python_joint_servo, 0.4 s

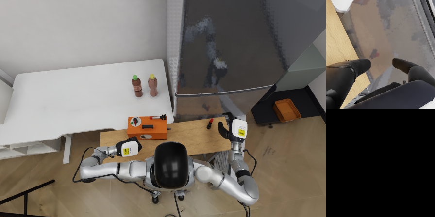R joints 67 -69 -25 -20 2 -13 -44, 282 -312 222, 77 39 -51, 63 -34 70, 39, tips -19 96 190, -20 149 198, -18 101 111, -37 101 107, -57 105 101. L joints 7 99 -57 -5 89 21 70, 201 192 83, 50 -19 -84, -12 -98 15, 23, tips 10 102 189, 12 140 194, 12 102 112, 31 108 109, 50 113 101. Camera -112 24 1120, 46 -1 -89, -3 -100 -1
right.servo_j([1.167, -1.203, -0.433, -0.351, 0.029, -0.228, -0.766])
right.gripper.move(0.039)
right.move_thumb(-0.019, 0.096, 0.190)
right.move_index(-0.020, 0.149, 0.198)
right.move_middle(-0.018, 0.101, 0.111)
right.move_ring(-0.037, 0.101, 0.107)
right.move_little(-0.057, 0.105, 0.101)
left.servo_j([0.114, 1.727, -0.988, -0.080, 1.551, 0.372, 1.221])
left.gripper.move(0.023)
left.move_thumb(0.010, 0.102, 0.189)
left.move_index(0.012, 0.140, 0.194)
left.move_middle(0.012, 0.102, 0.112)
left.move_ring(0.031, 0.108, 0.109)
left.move_little(0.050, 0.113, 0.101)

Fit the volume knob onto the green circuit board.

right.gripper.move(0.044)
right.move_thumb(-0.019, 0.097, 0.189)
right.move_index(-0.020, 0.148, 0.198)
right.move_ring(-0.038, 0.101, 0.107)
left.servo_j([0.058, 1.695, -0.964, -0.041, 1.555, 0.294, 1.230])
left.gripper.move(0.000)
left.move_thumb(0.010, 0.101, 0.189)
